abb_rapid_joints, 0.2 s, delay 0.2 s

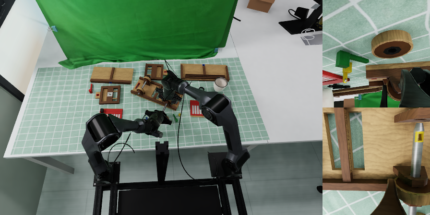R joints 40 125 -97 -5 62 68, 362 -23 54, 11 0 -99, -45 -89 -5, 47. L joints -58 102 -44 90 24 68, 280 18 50, 64 -25 -73, 44 89 8, 16. Camera -170 45 951, 48 -3 -88, -5 -100 1
T_ROB_R: MoveAbsJ [39.9,125.1,-97.5,-5.1,62.4,67.7], vmax, fine, tool0;
T_ROB_R: g_MoveTo 47.3;
T_ROB_L: MoveAbsJ [-58.1,102.1,-44.0,89.6,24.1,67.9], vmax, fine, tool0;
T_ROB_L: g_MoveTo 15.7;

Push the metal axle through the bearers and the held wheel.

T_ROB_R: g_MoveTo 44.0;
T_ROB_L: MoveAbsJ [-57.1,102.9,-45.5,89.1,22.9,68.7], vmax, fine, tool0;
T_ROB_L: g_MoveTo 1.1;
